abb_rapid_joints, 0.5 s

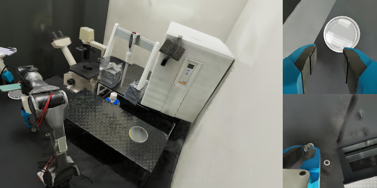R joints 68 99 -82 -1 65 136, 155 59 58, 5 10 -99, 91 -42 0, 16. L joints 22 67 -64 3 69 132, 250 382 97, 27 13 -95, 39 -92 -1, 45. Camera -242 -525 782, 82 19 -54, 38 -88 27
T_ROB_R: MoveAbsJ [67.8,98.6,-81.9,-1.1,64.9,136.0], vmax, fine, tool0;
T_ROB_R: g_MoveTo 16.0;
T_ROB_L: MoveAbsJ [22.5,67.1,-63.6,3.3,69.1,132.4], vmax, fine, tool0;
T_ROB_L: g_MoveTo 44.5;

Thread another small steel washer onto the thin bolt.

T_ROB_R: MoveAbsJ [67.6,99.4,-80.6,-0.7,64.1,135.4], vmax, fine, tool0;
T_ROB_R: g_MoveTo 28.8;
T_ROB_L: g_MoveTo 43.9;
